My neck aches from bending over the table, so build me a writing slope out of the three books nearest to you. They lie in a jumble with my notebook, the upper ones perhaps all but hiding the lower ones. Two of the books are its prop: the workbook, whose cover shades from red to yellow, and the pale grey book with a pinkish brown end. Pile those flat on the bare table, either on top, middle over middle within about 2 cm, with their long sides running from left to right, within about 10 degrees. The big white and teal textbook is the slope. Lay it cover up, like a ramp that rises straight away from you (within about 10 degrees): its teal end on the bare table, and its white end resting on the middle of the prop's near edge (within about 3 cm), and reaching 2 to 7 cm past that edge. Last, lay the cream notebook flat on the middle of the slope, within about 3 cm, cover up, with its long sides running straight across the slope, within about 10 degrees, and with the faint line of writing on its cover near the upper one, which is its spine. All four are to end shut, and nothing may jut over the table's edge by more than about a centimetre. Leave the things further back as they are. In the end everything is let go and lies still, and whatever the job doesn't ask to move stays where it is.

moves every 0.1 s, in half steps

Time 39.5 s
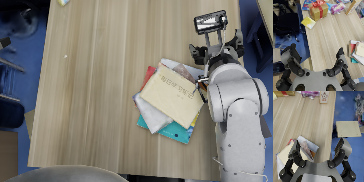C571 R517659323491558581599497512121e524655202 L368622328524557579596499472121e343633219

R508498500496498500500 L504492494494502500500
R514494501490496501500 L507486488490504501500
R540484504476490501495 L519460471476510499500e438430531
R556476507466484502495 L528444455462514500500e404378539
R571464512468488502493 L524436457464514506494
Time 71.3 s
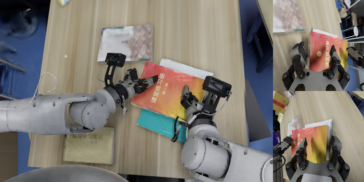C571 R504689293495560580582548469077e573619217 L465688309555560557583452471079e358615265

R479486513 L518488491500504496500
R466486532502496504500 L504488506500502494500
R452486548502494506500 L493488518500500494500
R434482575504490508500 L474488543500496496500
R425484592504488506500 L463488556498494494500
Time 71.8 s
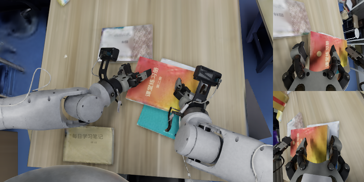C571 R497690302492562578584547471077e569623223 L457688317553561559584452474079e355613264

R415480604506486508500 L453488568500492494500
R411478607506486508500 L450488571500490496500
R409480607506486506500 L450490571500490496500e483498489
R407480607504484506500 L452490573502492496500e485502489
R407482605504484506500 L450492573500492494500
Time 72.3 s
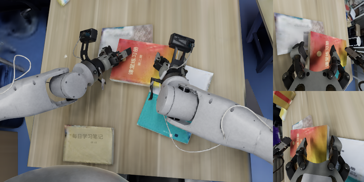C571 R481691327484561577586547481077e555628241 L439689337546561565586452484079e350611263

R407480603504484508500 L450492573500492496500
R409484597504484508500 L454494572502490496500
R413488595504486506500 L458496570502492496500
R418492582502486504500 L465500562500494496500
R422492574504488504500 L469500558500494496500
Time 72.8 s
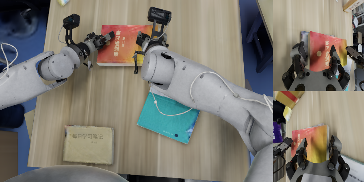C571 R465693350475561575587549489077e539627256 L423691355539561569587452493079e351610263

R437494555504490504500 L484498541e514514501
R448494539502492504500 L495498528502498496500e512514499
R465504520500494504500 L509510512
R472512509502494504500 L516520503
R476516501502496504500e480516495 L522522497
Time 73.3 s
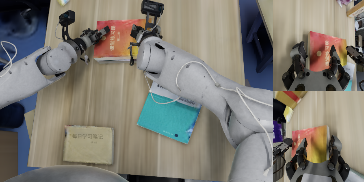C571 R460696358473560575587549493077e530627261 L418695361537561570587451496079e354613264

R478514495e484516493 L522518495
R482506495498496506500 L516510497
R486500497 L512504497
R498494498 L502498498
R512494497 L492496498
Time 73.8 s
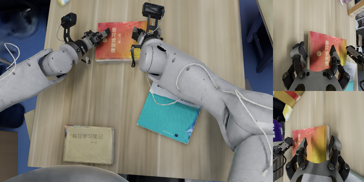C571 R460699357470560575586550494076e530628260 L417698360539560570586450495078e354614263

R516472497 L486474501
R520454501 L482454501
R512444505 L490446505
R506452506 L498454504
R502472504e508500496 L502474502e490498493
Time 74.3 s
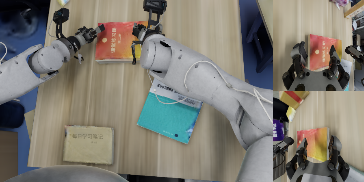C571 R462690356470560574586550495075e536626260 L415689360539560570586450494077e349610262

R502486504e502506496 L500490502e496504494
hold
L498502498
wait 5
R504498494498500498500 L504500494
R509494488496500494500 L507498490500502500500
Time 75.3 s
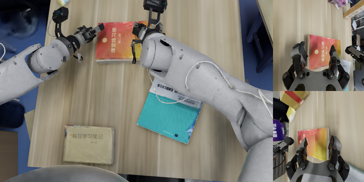C571 R463689356471561574587550494075e538626259 L416688360540560570586450494077e349610261

R528484461489502487500 L529498473500506500500
R545474436483502481500 L544496456500508502500
R554472419481500481500 L563498439500512500500
R562472415481502481500 L567500433500512498500
R558480421483502485500 L561502437500512500500
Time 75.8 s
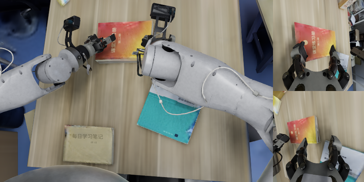C571 R476684337484576563593533484075e550619255 L428687347545560566586450487077e347611260

R548484429488502491500 L555500445500510500500
R554490427494506492500 L559498443500510500500e501520488
R566490425497506490500 L569500432500512500500e505524488
R570498412498508496500 L578500422500514498500
R573504406502512502500 L584498420502516498500
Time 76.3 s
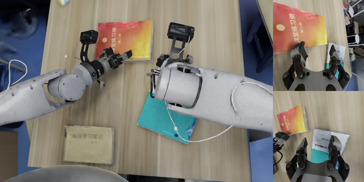C571 R490682317491579560593528477075e563607249 L445688330551560561584451478077e349615258

R573520398507516512500 L588502413500516498500
R571530394509520518500e563492399 L588502411500514498500
R567536402511520517500e549486407 L578500420500514498500
R558538413513518517500 L570502428500514498500e526532493
R543532436511514513500 L550500451500508500500e520528491
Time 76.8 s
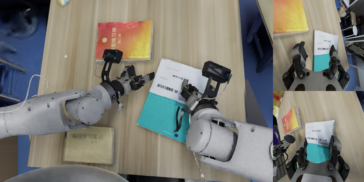C571 R504687296488569572583547469075e576606228 L463688311558560555581451469077e354621258

R532528452507510510500 L536500466498504498500
R517514475504504506500 L519496487
R511510485 L510496493
R504504496 L504498498
R502504498 L504498500
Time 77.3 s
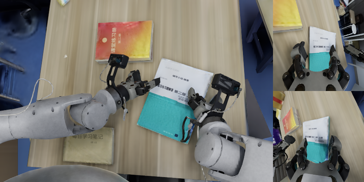C571 R507690291488566574580550468075e578605223 L467688307559560554580450468077e356623258

hold
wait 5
R498512500 L502512500
R496526500 L504526500
R494548500 L506550496
R492562502 L508564494
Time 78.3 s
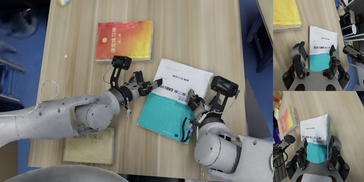C571 R507697291488566574580550468075e576608226 L468695308560559554580449467077e359626257

R488560503 L508562492
R486550505 L510550492
R486530505 L510530493
R488516503 L510518493
R486502505 L512506493
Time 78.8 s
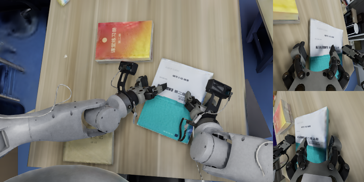C571 R504706292488567573580550468075e572615230 L471703306559560554580450468077e364630256

R484496507 L516500491
R482490509 L516496491
R479488511 L521492487
R479478511e498506496 L521482487
R479468511502500506500e504500492 L519472487
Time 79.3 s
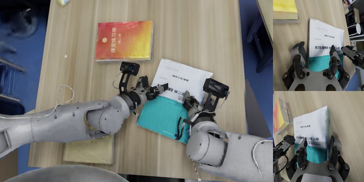C571 R503705292490568572581547466076e571615230 L471703306556561555582452469078e365630256

R478446509504500508500 L521450487500506496500e490498497
R480430509504498506500 L521434489500506494500e486494499
R483434513504498506500 L521438489500504492500
R483444515506500506500 L521452489498504494500
R483462513506500506500 L521470487498504494500
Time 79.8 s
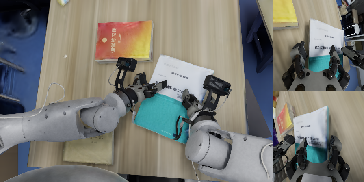C571 R503696292490568572581548466076e574612228 L471694306557561555582452469078e362628256

R481474513504498506500 L521480487500504494500
R481480513504498506500 L521486485500504496500
R483480511504498506500 L521486485498504496500
R483480511504498506500 L521488485498506494500
R483480511504498506500 L521488485498506494500
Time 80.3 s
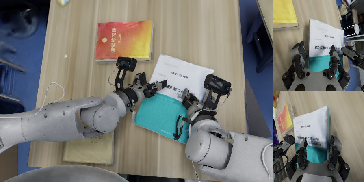C571 R503696292490569572581548465076e574611227 L471693306557561555582452469078e362628257

R481482511506498506500 L519486487500504494500
R481482511506498506500 L519488487500504494500
R481482511504498506500 L521488485498504496500
R480484509504498504500 L521488485498504496500
R482484509504498504500 L521488485498504494500
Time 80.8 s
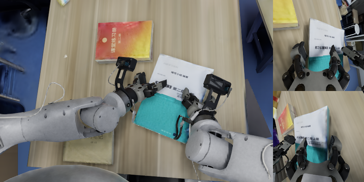C571 R503695292490568573581548466077e574611228 L471693306556561555582453469078e362628257

R480484509504498506500 L521486487500506494500
R480484509504498506500 L521486487500506494500
R480484509504498506500 L521488485498504494500
R482484509504498506500 L521488485498504494500
R482484509504498506500 L521488485498504494500
R482484509504498506500 L521488485500504494500
R482484509 L521488485500504494500
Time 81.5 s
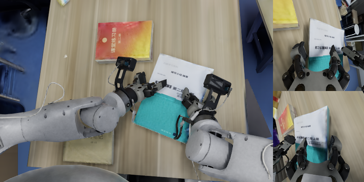C571 R503695292490568573581548466077e574611227 L471693307556561556582452469078e362628256

R482484509 L521488485498506494500
R482484509 L521488485498506494500
R480484509 L521488485498506494500
R480484509 L521488485498504494500
R480484509 L521488487500504496500
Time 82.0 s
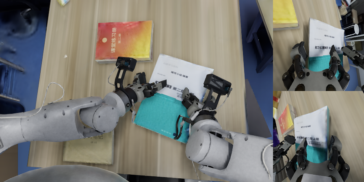C571 R503695292490568573581548466077e574611228 L471693306557561555582452469078e361628256

R478480509 L519484487500504496500
R477476511 L519480487500504494500
R465456516504496504500 L507458490500502494500
R455436522506494504500 L498440492
R424432536508488506500 L470438504504496494500
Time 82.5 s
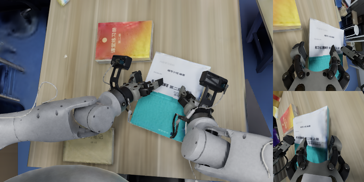C571 R500690294490568572582547468077e573612230 L467687307555561557583453470078e357626255

R400438545510484507500 L446444509504490492500
R375456552512480507500 L421468512504486494500
R367474557512478505500 L410484511506486494500
R361482555510476505500 L404494509506486492500e437488439
R361480557512476505500 L406494511506486492500e443488437
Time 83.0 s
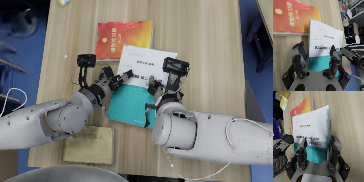C571 R474687305478564573586548484077e561619244 L441683314546556569586453481079e342620246

R365484555512478505500 L410502511506486492500
R368492549510480505500 L418508510504486494500
R392498536508482506500 L442514505502490494500
R411496527508486508500 L462510504504494494500
R443506513506490506500 L490518499502500494500
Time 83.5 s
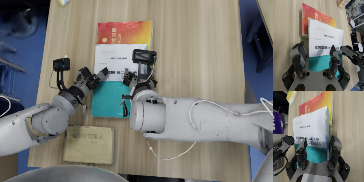C571 R454691315469560574588548497077e545624256 L419688318537552577588453490079e334617237

R460516504504494506500 L508528496500502494500
R474520499502496506500 L520528493500504494500e514524493
R478518497500496506500 L524526491500504494500
R482508497500496506500 L522514495500504494500
R484500497 L520504497500504494500
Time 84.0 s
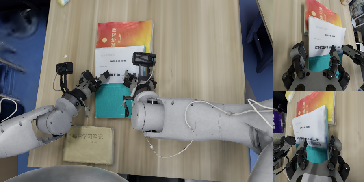C571 R453697316468560574587548499077e543625256 L418695318537552577588453490079e335620235

R494496496 L508498498500504494500
R506498496 L496498498500504494500
R514482495 L488482499
R520464497 L480466499
R516454503 L484458503
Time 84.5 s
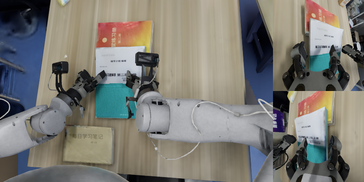C571 R455694314466559573587550500075e547623255 L416691317540552576586450488077e333617234

R506454506 L494456504
R500470504 L500474502
R500486504 L500488502
R502496502
R500496502
R500496502
R500496502
R500496502
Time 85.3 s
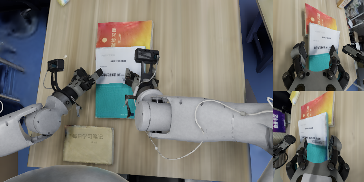C571 R456689315465559573586550500075e548621255 L415687318540551576586450488077e331614234

hold
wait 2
R496500492498500500500 L496500492
R491500482494498500500 L491502484
R473502447484490505500 L472504453494500500500
R458504418476484507500 L456506424490502501500
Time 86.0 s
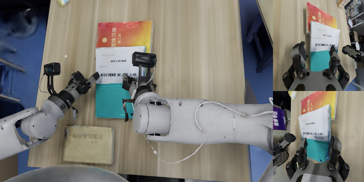C571 R452689308461564567585552500075e549621255 L411686312540552575586450489077e328610230

R449504396470480508495 L443510403488502501500
R444504385466478508495 L439510395488502503500
R442502383466478508494 L434510391486502503500
R440502383466478510500 L436508391486502501500
R440502381467478512495 L434510391486502503500
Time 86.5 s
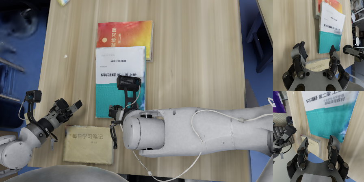C571 R438690279446576537581558499068e547622256 L396687287542560569586449492077e320593219

R440504379465478512500 L434510391486502503500
R444504387466478510500 L439510399488502503500
R449504396470480510500 L443510407488502503500
R460504420478486507500 L458508426490502503500
R471504439484490505500 L469506445492502502500
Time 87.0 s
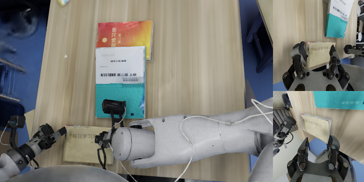C571 R426690255436577508577564496066e543625257 L383688266542566562586450495077e318579214

R484504465490494505500 L484502469
R493504482 L491502482
R500506494 L497502490
R500504496 L500502494
R500504496 L500502496
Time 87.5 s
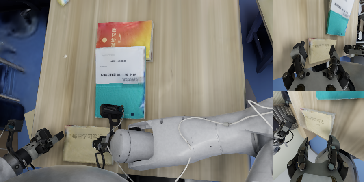C571 R425690252435576505576565495066e542626257 L381688263542567561587450495077e318577213

R500504496 L500502496
R500504496 L500502496
R498502498
hold
hold
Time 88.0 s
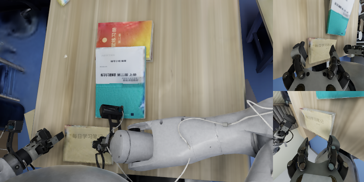C571 R424691252435576505576565495066e541626257 L381689263542567561587450495077e318577213

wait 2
R498512500 L502512500
R496526500 L504526500
R492546498 L508546498
R490558497 L510560497
R490558497 L512558497
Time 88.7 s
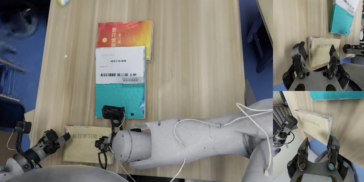C571 R423700252435576505576565495066e538628256 L383698262542567561586450495077e318586215

R488552497 L510550499
R488534497 L510530499
R490518497 L508516500
R488502497 L512504499
R484494499 L514500499
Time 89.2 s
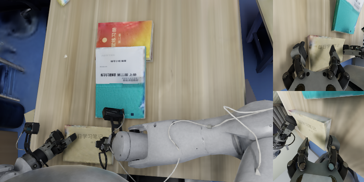C571 R420706252436576505576565495066e534631256 L385704262542567561587450495077e319593216

R482490501 L518494499
R480486503 L522492499
R480478501 L522482499
R482468501 L522474499
R482446501 L522456499
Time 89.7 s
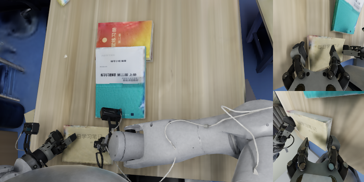C571 R419705252438578504578562495067e533631256 L385702262540568561588453496078e319591216

R482428501500498506495 L522440499
R482430505500498506495 L520442503
R482440505502500508500e504494504 L520454503500500494500
R482460505502500508506e502498500 L522472503500500494500
R484474501500500508500 L524484501500502494500
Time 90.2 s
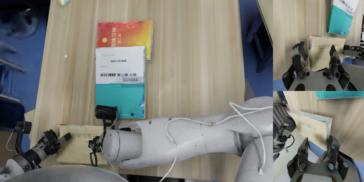C571 R419696252438578504578562496065e534629257 L385693262539569561588453497078e318583214

R484480501500500506500 L524488501502504494500
R484480501500500506500 L524488501502502494500
R482480501500500508500 L522490501500502492500
R482482499500500508500 L524490499500502492500
R484482499500500506500 L524490501500502494500
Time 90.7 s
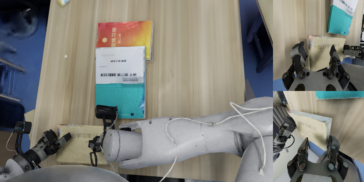C571 R419696252438578505578562495065e535629257 L385693262539569561588453497079e318583214

R484482499500500506500 L524490501502502494500
R484482499500498506500 L524490501502502494500
R484480499500498508500 L524490501500502494500
R484480499500500508500 L524490499500502492500
R484482501500500506500 L524490499500502492500
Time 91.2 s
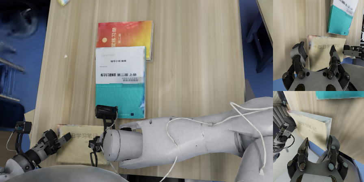C571 R419696252438578504578563495065e535629257 L385693262539569562588453497079e318583214

R484482499500500506500 L524490499500502492500
R484482499500498506500 L524490499500502494500
R484480503500498506500 L526488503502502494500
R486478507500500506500 L528488507502502492500
R495474524504500506500 L539482524504504492500
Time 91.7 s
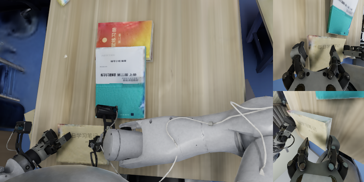C571 R420695253438578504578562495065e536628258 L386693263539569562588453497079e318584215

R504470540506500506500 L550476540504504492500
R519464567508500508500 L565470567508502494500
R532462586510500507500e541448518 L578468582512502491500
R543464602512500505500 L589464596513504489500
R543466604514500505500 L589464598512504491500
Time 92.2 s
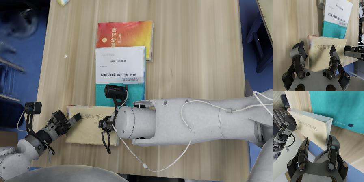C571 R430692271438578509578562500065e544619260 L396690281538565566589454494079e320593219

R545464606514500505500 L589462600512504491500
R545464604512500505500 L591464597511504489500
R545470604512500505500e532474492 L591468597513504489500
R543474602514500505500e525484489 L589472596514506491500
R537480590512500507500 L582478586512506491500e540568536
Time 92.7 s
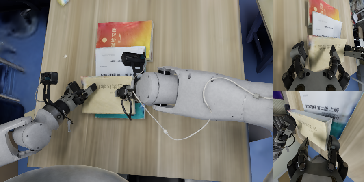C571 R446689296438577517578562505065e552611259 L412686307539557572588454489079e326608229

R530482581510500507500 L576482576510504492500e542564530
R515490553506498506500 L558494547506504492500
R502498530504498506500 L545502524504504492500
R490506508502496506500 L530510506502504494500
R484514499502496504500 L524516499500504494500
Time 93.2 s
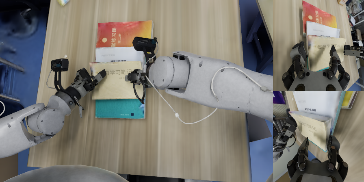C571 R453692307438575521578562507065e553609259 L418688317540554574588454487079e332617233

R482512491 L522514495500504494500
R482506491500496506500 L520508495
R488500495500496506500 L512502495
R496500494 L504500496
R508490494e513504487 L494490496
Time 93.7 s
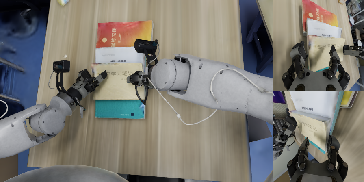C571 R453694307437574521577563509063e553610259 L418691316542553574586452486078e333618233

R518484493e521500483 L484484499
R518456499498500502514 L482456503
R514432499 L484430505
R518410503502500502516 L481410511502500500515
R530408498502500500508 L469410512502500500515
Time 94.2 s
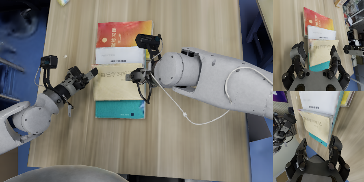C571 R457681305436574519577564508080e559606255 L413677316543554573586451486086e327609230

R542414496502502500528 L461416514502500500528
R544420496502500502525e544474460 L459422514502500500520
R536440496502500502526e534486464 L465438512502500502520e481460477
R526454501502502502514 L474454509502500502511e487472481
R514474495500500500509 L486476505500500500507
